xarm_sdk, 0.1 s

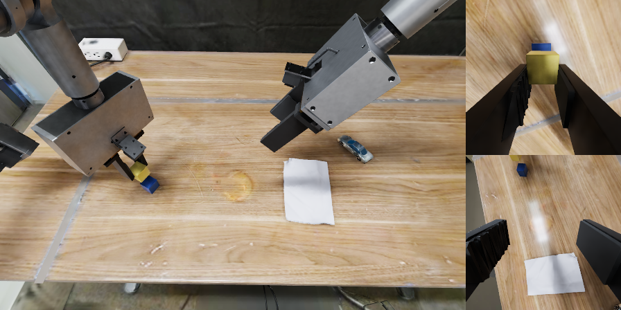R 589 -75 174, 1 52 -86, 95 -28 -16, 72. L 571 191 72, -1 0 -100, -87 48 1, 25. Base. Head 0 54. Camera 338 -3 437, 59 0 -81, 1 -100 1
right.set_servo_cartesian([589.0, -74.8, 174.0, -169.5, -29.6, 68.3])
right.set_gripper_position(846)
left.set_servo_cartesian([571.1, 191.2, 72.3, 179.6, -0.3, -119.0])
left.set_gripper_position(294)
base.move(0.0, 0.0, 0.0)
head.move(0.0, 54.5)

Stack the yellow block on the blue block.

right.set_servo_cartesian([589.0, -74.6, 174.0, -169.5, -29.6, 68.4])
left.set_servo_cartesian([568.3, 186.6, 61.8, 179.6, -0.3, -119.0])
left.set_gripper_position(256)
head.move(0.0, 54.3)
